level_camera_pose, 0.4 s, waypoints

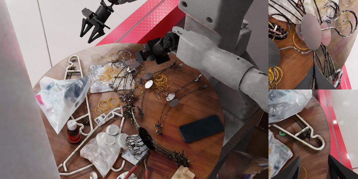R -199 1354 1263, -58 57 -59, -72 0 70, 43. L 56 1394 1182, -46 85 26, -42 -46 78, 2. Camera 1459, 0 81 59, 100 0 0
R450838566442557441428500570043 L514848546454585526458454578002

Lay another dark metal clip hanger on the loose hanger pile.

R450838566443557441428499570044 L511854549456585530461452579000
